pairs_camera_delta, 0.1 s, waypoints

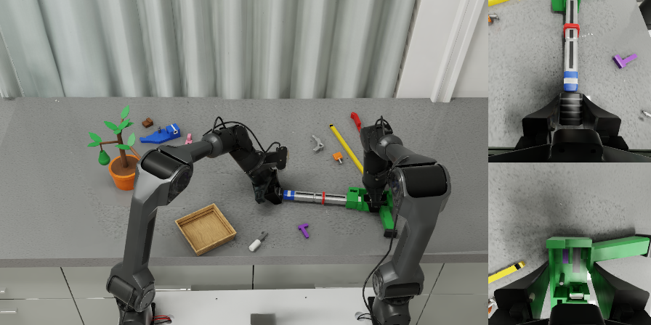R 335 92 1388, 13 71 69, -13 70 -70, 58. L 83 82 1411, 51 66 55, -13 69 -71, 30. Camera 1065, 0 -71 -70

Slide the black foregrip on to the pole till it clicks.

R: position x=+0 y=+0 z=+0 rotation rx=-0.3 ry=-0.2 rz=-0.8 grip=-40 | L: position x=+14 y=+0 z=-3 rotation rx=+0.3 ry=-0.3 rz=+0.6 grip=-30
